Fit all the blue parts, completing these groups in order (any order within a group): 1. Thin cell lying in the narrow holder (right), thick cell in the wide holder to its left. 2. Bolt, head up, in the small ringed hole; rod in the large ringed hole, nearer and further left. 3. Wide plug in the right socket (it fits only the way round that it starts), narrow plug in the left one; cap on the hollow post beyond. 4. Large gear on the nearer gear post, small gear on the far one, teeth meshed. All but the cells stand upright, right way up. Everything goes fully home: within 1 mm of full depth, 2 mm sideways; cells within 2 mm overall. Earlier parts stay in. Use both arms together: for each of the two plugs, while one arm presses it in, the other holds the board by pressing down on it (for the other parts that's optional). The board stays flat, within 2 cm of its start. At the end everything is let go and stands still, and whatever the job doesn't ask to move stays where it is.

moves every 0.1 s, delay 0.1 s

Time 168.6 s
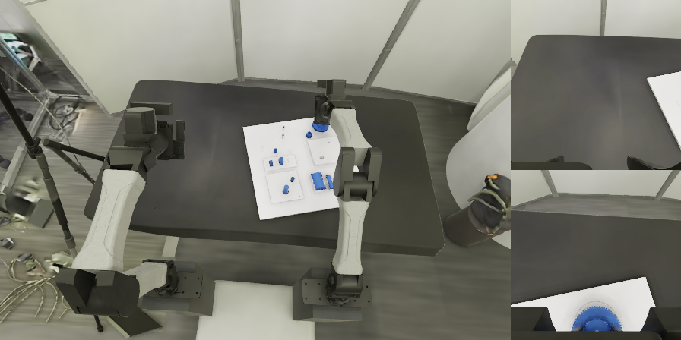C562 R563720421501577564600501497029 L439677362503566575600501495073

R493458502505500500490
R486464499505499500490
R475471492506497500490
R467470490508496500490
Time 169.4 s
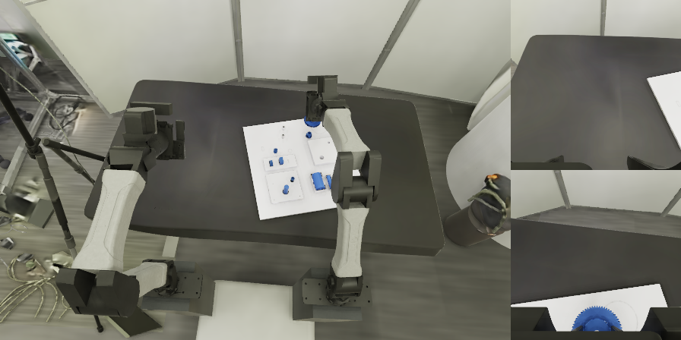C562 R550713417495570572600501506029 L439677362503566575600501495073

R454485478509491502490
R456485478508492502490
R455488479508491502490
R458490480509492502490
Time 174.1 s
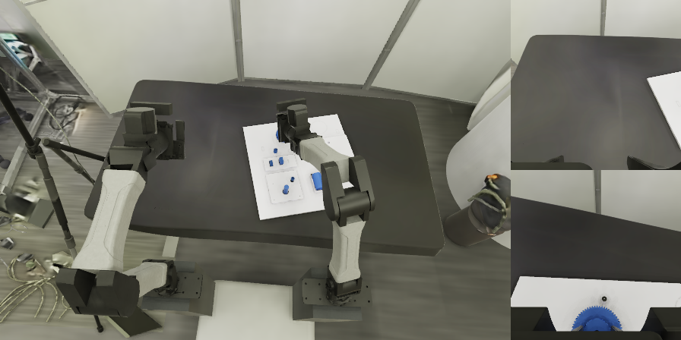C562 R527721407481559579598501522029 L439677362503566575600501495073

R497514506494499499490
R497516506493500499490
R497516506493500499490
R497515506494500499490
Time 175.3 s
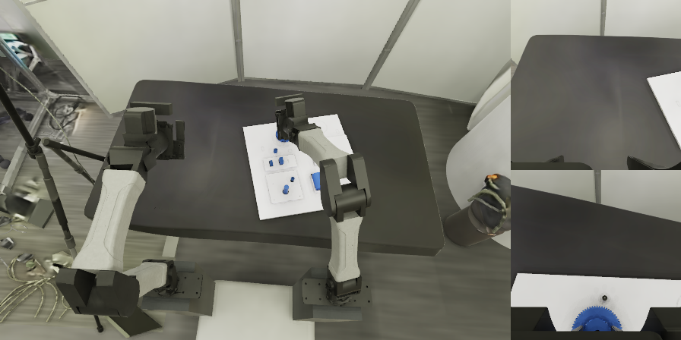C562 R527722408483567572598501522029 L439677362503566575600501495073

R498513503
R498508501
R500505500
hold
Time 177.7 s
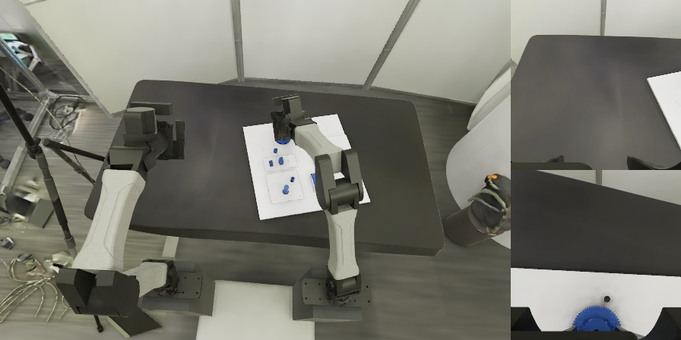C562 R526727409484574565597501522044 L439677362503566575600501495073

R501475502
R501465501
R505456502503501501500
R509450504505501501500
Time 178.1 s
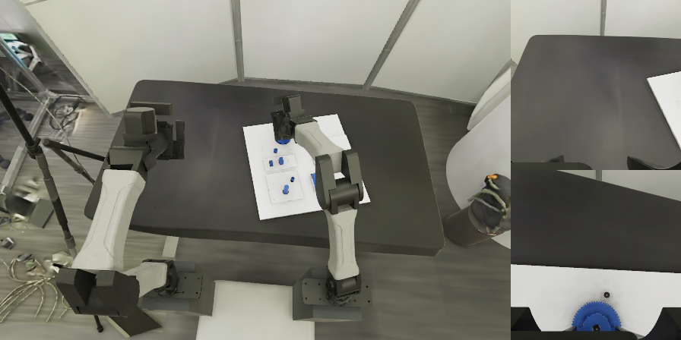C562 R526725407485577562597501522044 L439677362503566575600501495073

R517454503506502501500
R526458502506504502500
R540464500505507501500
R549471497503510500500
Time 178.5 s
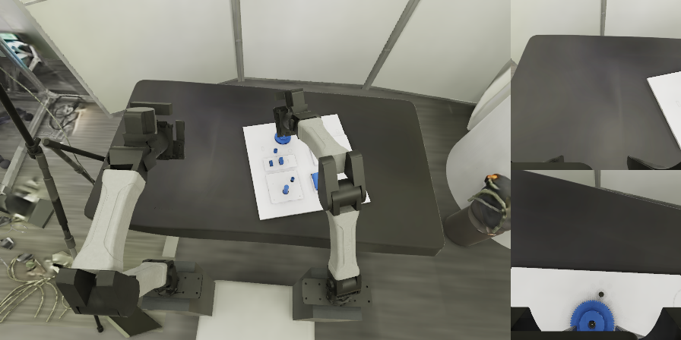C562 R531720408486576564598501520044 L439677362503566575600501495073

R546477494501510500500
R539488491500509500500
R532495490500508500500
R527498489500507500500
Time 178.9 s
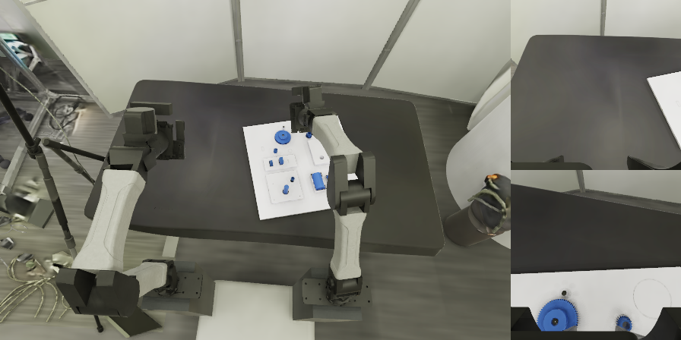C562 R543719408492577563599501511044 L439677362503566575600501495073

R524496492501507500500
R519490494502505500500
R515491495503504500488
R513494495503504500488
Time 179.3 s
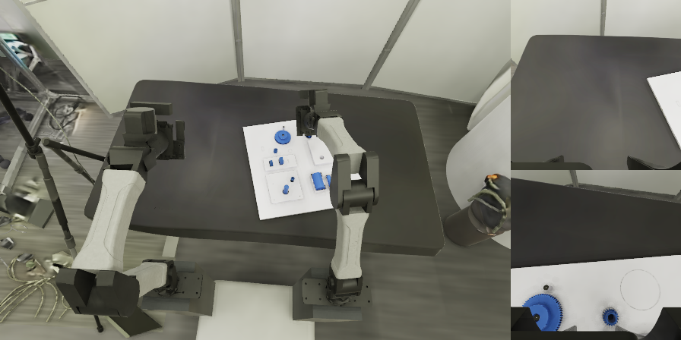C562 R547722407494578563600501509032 L439677362503566575600501495073

R512496494502504500500
R513495494502503499500
R513496495502503500500
R513498494501503500500
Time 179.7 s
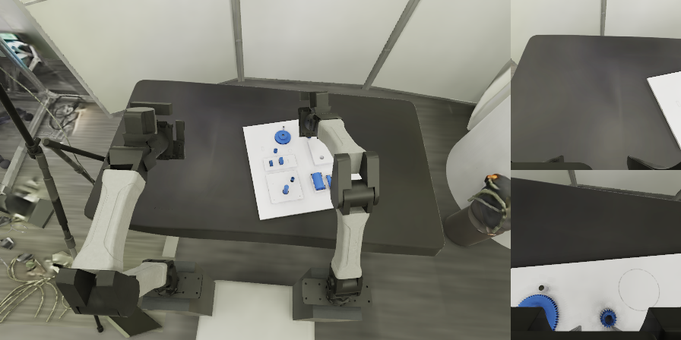C562 R548724407494577563600501508033 L439677362503566575600501495073

R512497494501504500500
R511496494501503500500
R510496494501503500500
R510495494501503500500
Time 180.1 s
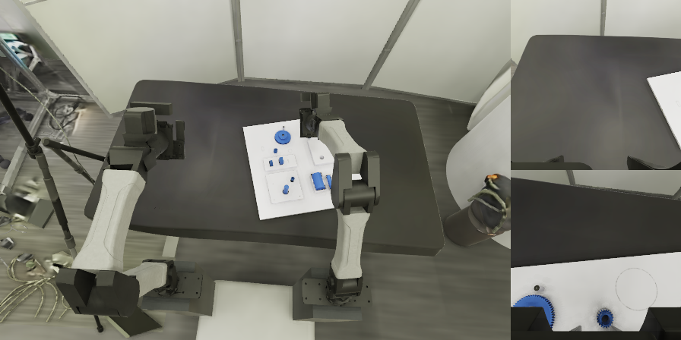C562 R549724407494577563600501507033 L439677362503566575600501495073

R509494494501503500500
R509494494501503500500
R508492496
R505489499
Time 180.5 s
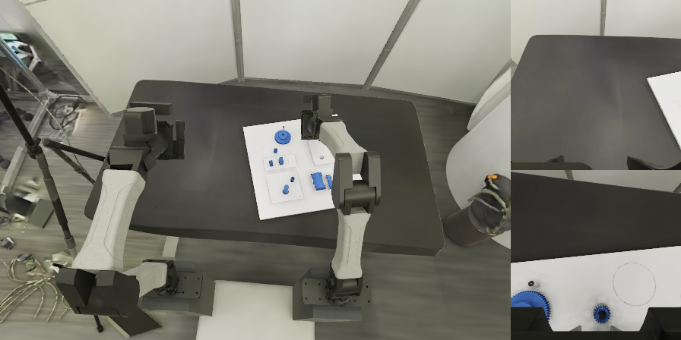C562 R551726406495578563600501506033 L439677362503566575600501495073

R502488501
R500493501
hold
R500503499
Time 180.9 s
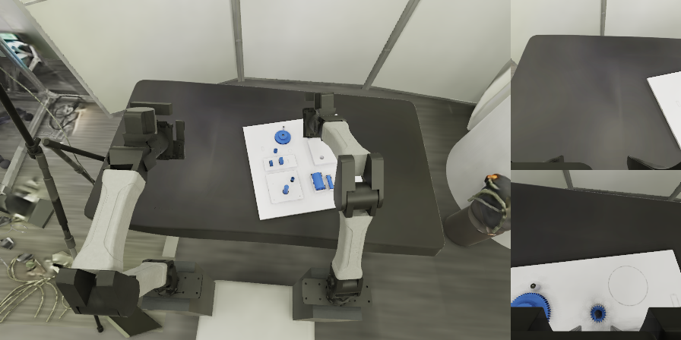C562 R551722406495576565600502505033 L439677362503566575600501495073

R499504499
R500504499
R500503499
R500503500
R500502500
R500502500
R500502500
hold
R500505505
R501508509
R501509511
R501511514
R501509513
R501508513
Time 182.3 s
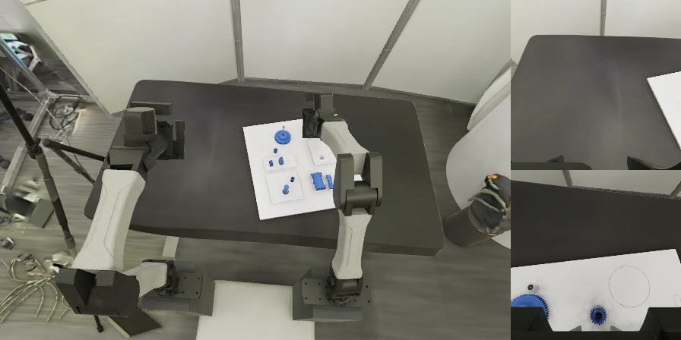C562 R551725407495577564600502505033 L439677362503566575600501495073

R502508513
R502509514
R502510513
R502508511
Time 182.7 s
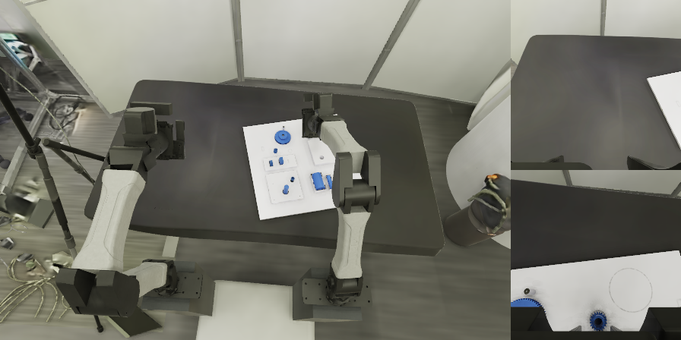C562 R551727409495577564600502505033 L439677362503566575600501495073

R502505510
R502503510
R502502510
R501503509
R501503509
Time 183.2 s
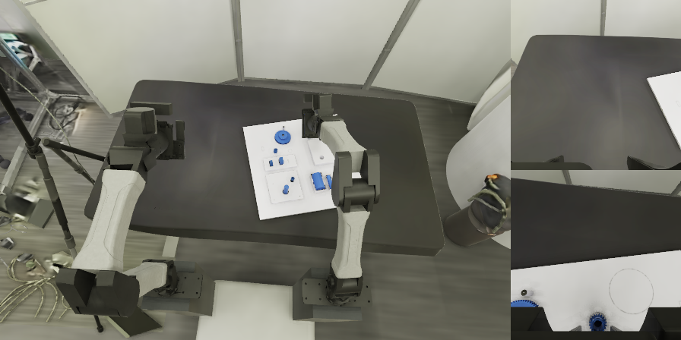C562 R551727409495577564600502505033 L439677362503566575600501495073

R501503506
R501502503
R501501502
hold
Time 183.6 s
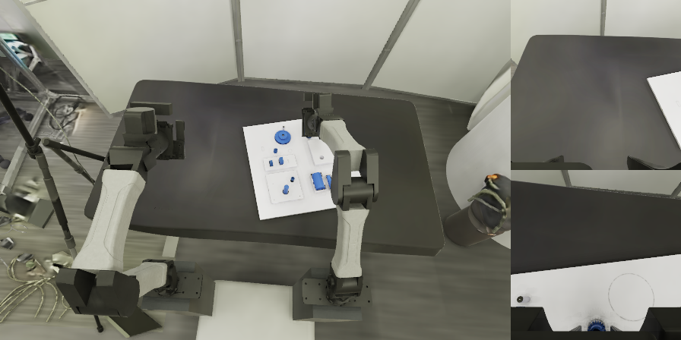C562 R552728411496577564600502505033 L439677362503566575600501495073

hold
hold
hold
R499501500500500499467
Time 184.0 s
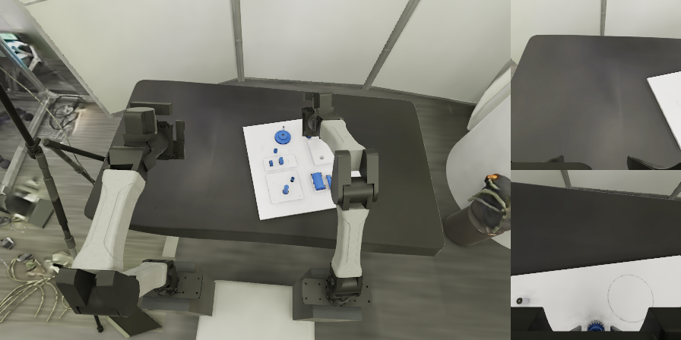C562 R552728411496576564600502505033 L439677362503566575600501495073

R499500500500500499467
R499500500500500500483
R499500500500500500489
R499500500500500500489
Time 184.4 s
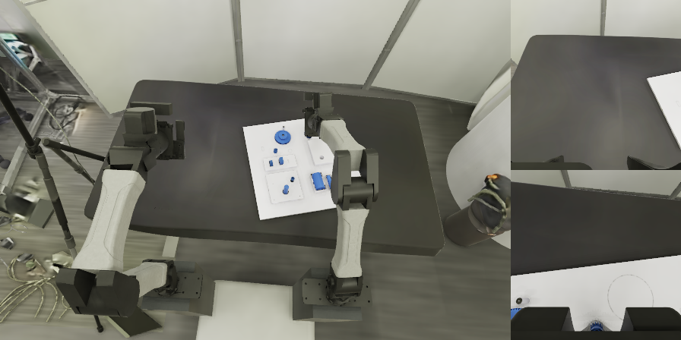C562 R552728411496576564600502505012 L439677362503566575600501495073

R499500500500500500489
R499493500
R499485500
R499474499
R499466499
R495462501
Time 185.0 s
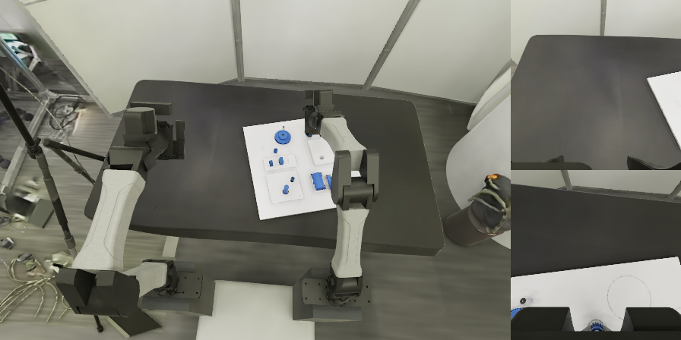C562 R552724411496578562600502505012 L439677362503566575600501495073

R490459504504499500490
R480466506506496500490
R472473506507493501490
R459478506510487502490
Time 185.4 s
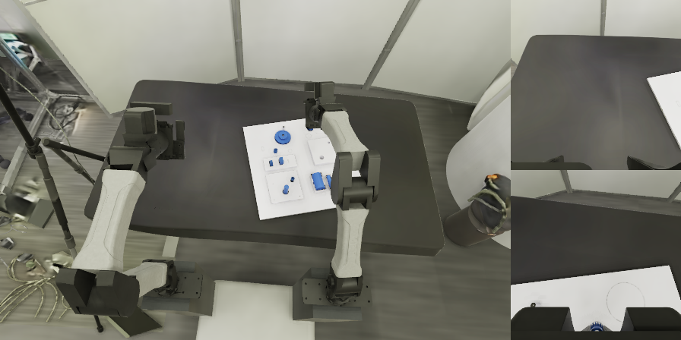C562 R550718413495577564600501506012 L439677362503566575600501495073

R452479509514482503490
R452485504512480503490
R455493494508481502490
R462492493507483502490
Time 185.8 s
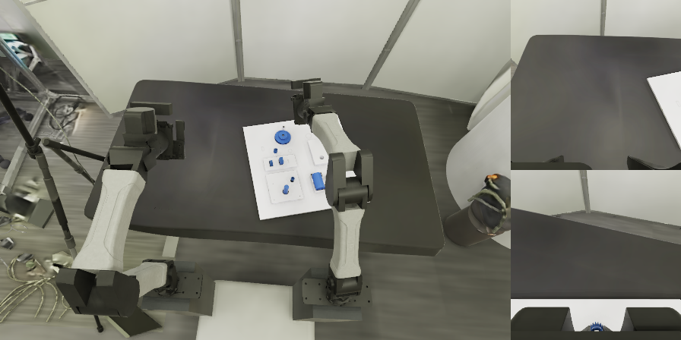C562 R537716419483566573598501521012 L439677362503566575600501495073

R470496492505485502490
R478500491504487502490
R483503491503489501490
R486504488501492501490
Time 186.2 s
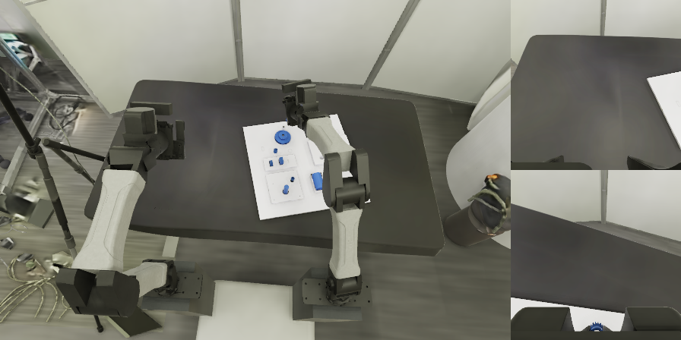C562 R531717420474560575595501532012 L439677362503566575600501495073

R488504488500494501490
R490506488499495501490
R490507489499496500490
R490508489499496500490
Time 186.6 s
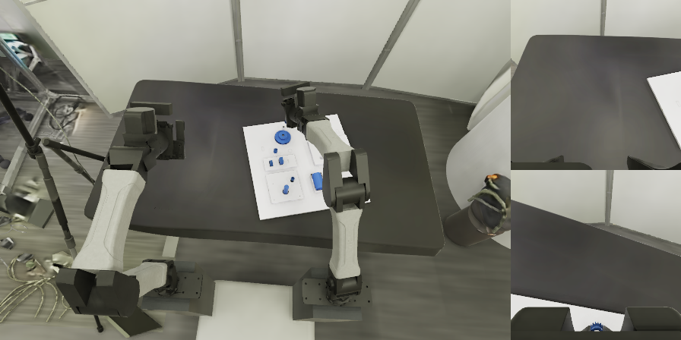C562 R530718420472559576594501534012 L439677362503566575600501495073

R490511488498496500490
R491512488498496500490
R491510488498496500490
R491509488497496500490
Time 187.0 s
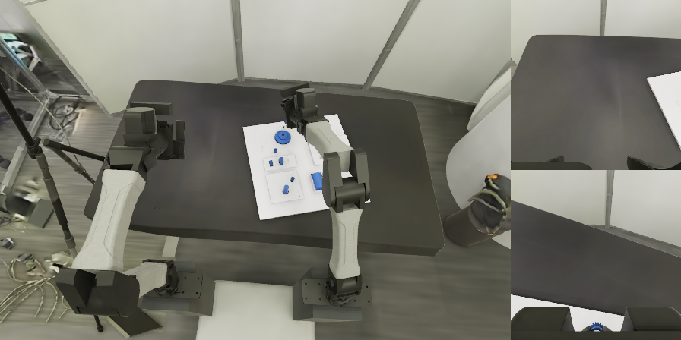C562 R530719420472558576594500534012 L439677362503566575600501495073

R491509488497497501490
R491508488497497501490
R491508488497497501490
R492505490498497501490
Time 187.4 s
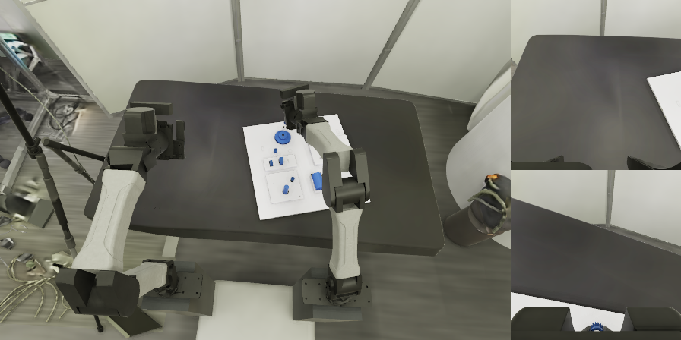C562 R529722418471560574594501535012 L439677362503566575600501495073

R494498494
R497494498
R500491500
R500491501
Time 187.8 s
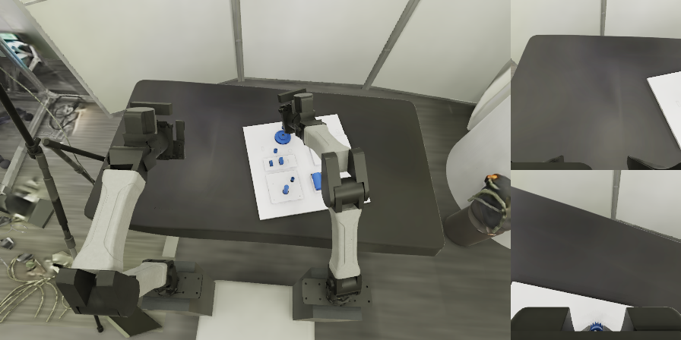C562 R528723417470561573593502537012 L439677362503566575600501495073

R500492501
R501492501
R500493501
R500494501
R500498501
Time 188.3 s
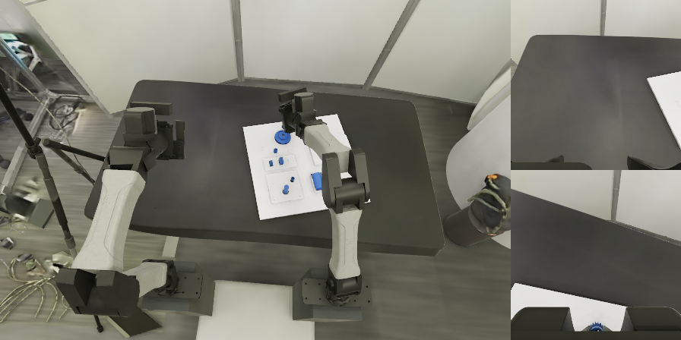C562 R528721417469560574593502537012 L439677362503566575600501495073

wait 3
R500503501
R499505501
R499507500
R499509499
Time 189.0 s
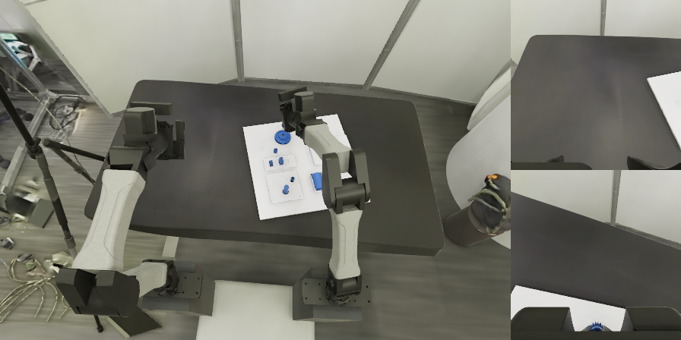C562 R528720418469559575593502537012 L439677362503566575600501495073

R499512499
R499513499
R499513500
R499514500
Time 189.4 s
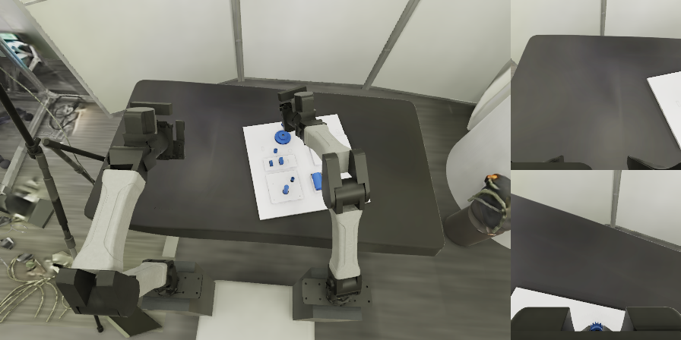C562 R527720418469558575593501537012 L439677362503566575600501495073

R499514501
R499514502
R499515502
R499516503
R500516503496500499490
R500516503495500498490
R500516504494500498490
R499515506495500498490
R500517506495501498490
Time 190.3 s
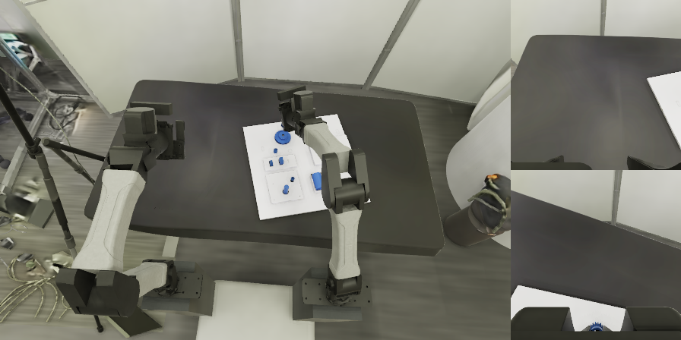C562 R527720418469561573593502537012 L439677362503566575600501495073

R500519504494501497490
R500520504494501497490
R501519505494501497490
R502518505494501497490
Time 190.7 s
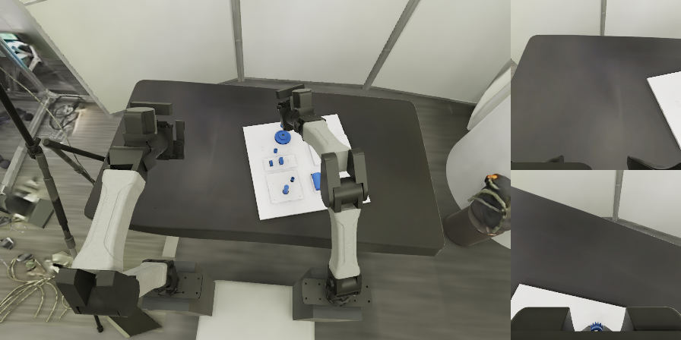C562 R526720417469564570593503538012 L439677362503566575600501495073

R502518506494501497490
R502518506495501497490
R502519506495501496490
R502519504494501496490
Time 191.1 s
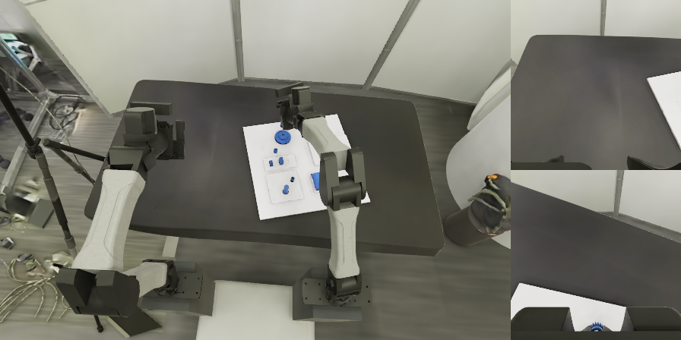C562 R526721417470567568592503538012 L439677362503566575600501495073

R502519504494501496490
R502518505495501497490
R502518506497501497490
R502518505497502498490
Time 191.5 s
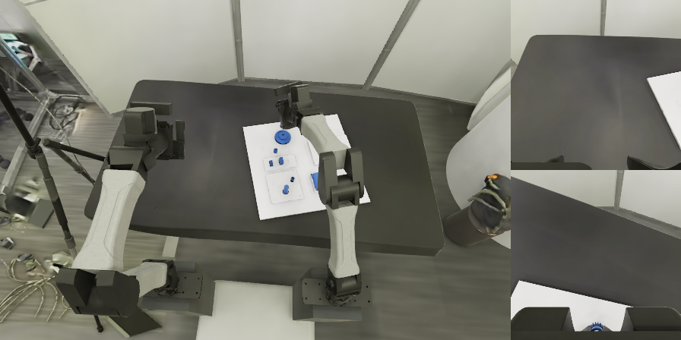C562 R526721417471569566592503538012 L439677362503566575600501495073

R503519504497502498490
R502519504497501498490
R502517502497501498490
R501511501
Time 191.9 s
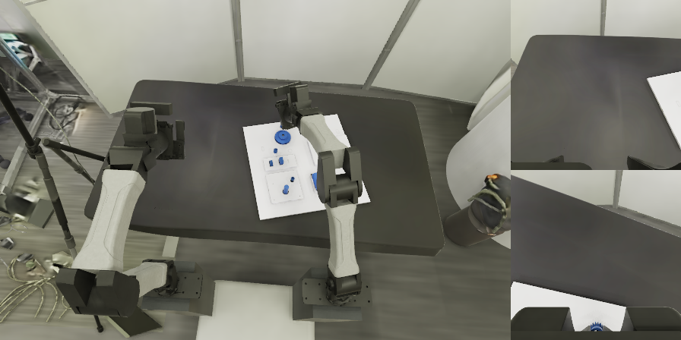C562 R526723419472570566593502537012 L439677362503566575600501495073

R502509499
R502509498
R501508498
R501508498
R501508498
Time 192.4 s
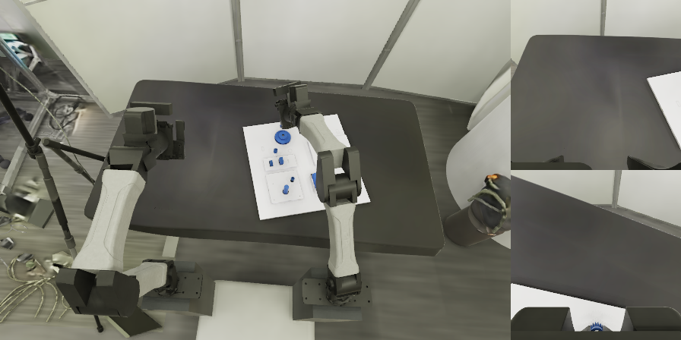C562 R526723419472570566593502537012 L439677362503566575600501495073

R501508498
R501508498
R501508498
R501507498
R501507498
R501507498
R501507498
R501507498
R501507498
R501504498
R501500499
R500498499
R500495499
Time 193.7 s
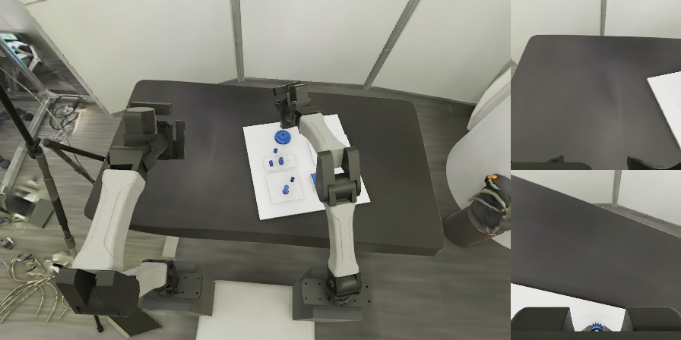C562 R526723419472570565593502537012 L439677362503566575600501495073

R501494499501500500490
R501494498
R502494497502500501490
R502494497503500502490
R502494496504500502490
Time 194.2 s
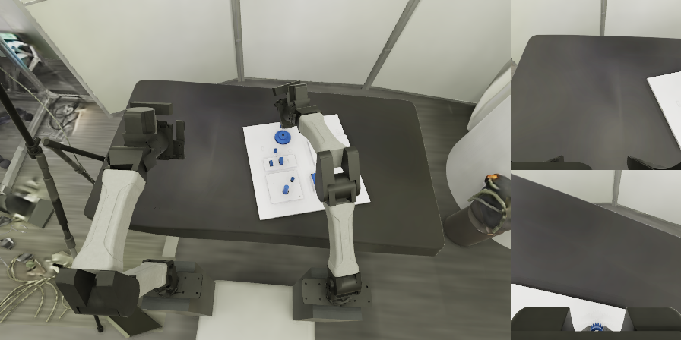C562 R526723420472569567593501537012 L439677362503566575600501495073

R503493493503500502490
R503493492503500502490
R504493492503500502490
R504493491502500502490
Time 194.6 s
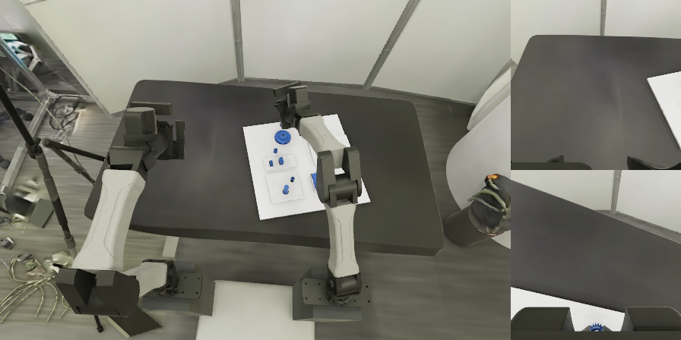C562 R526723420472566570593500537012 L439677362503566575600501495073

R503492491502500503490
R503492491502500503490
R503492490502500503490
R503492490502500503490
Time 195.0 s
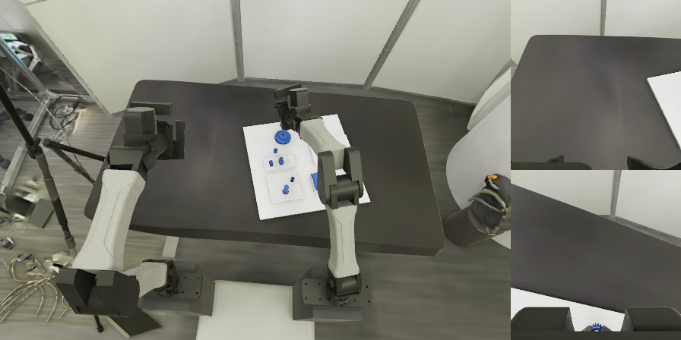C562 R526723420471563572593500537012 L439677362503566575600501495073

R504492490502500503490
R504491490502500503490
R504491490502500503490
R505491490501500503490
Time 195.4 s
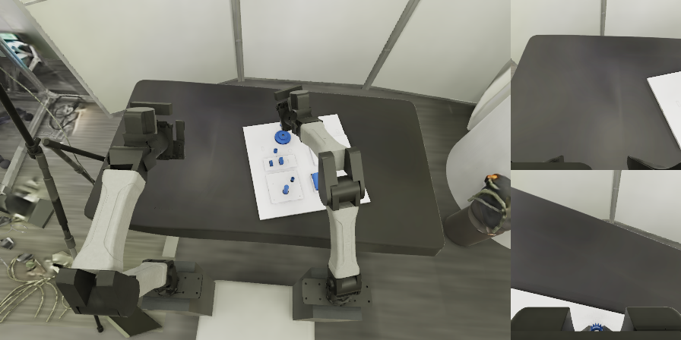C562 R526723420471560574593499537012 L439677362503566575600501495073

R504491490500500503490
R504491490499500503490
R504491490499500503490
R504491490499500503490
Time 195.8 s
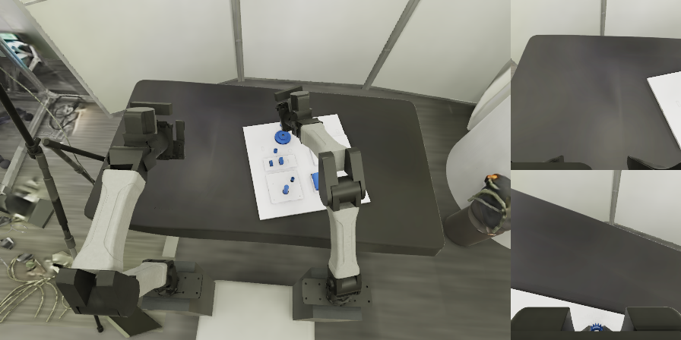C562 R526723419471560574593499537012 L439677362503566575600501495073

R504491493
R503490498
R501490500
R500490501
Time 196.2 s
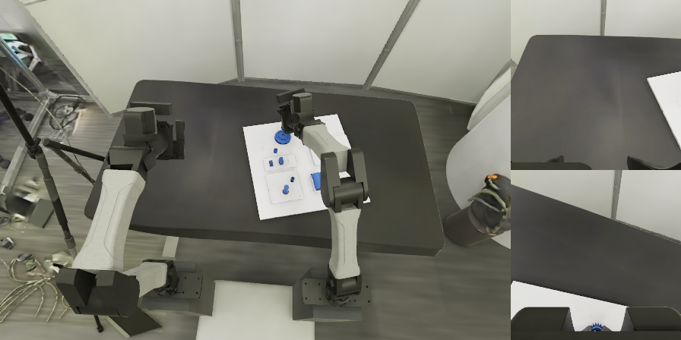C562 R527723417470561573593501538012 L439677362503566575600501495073

R500490502
R499490503
R499490503
R499491503
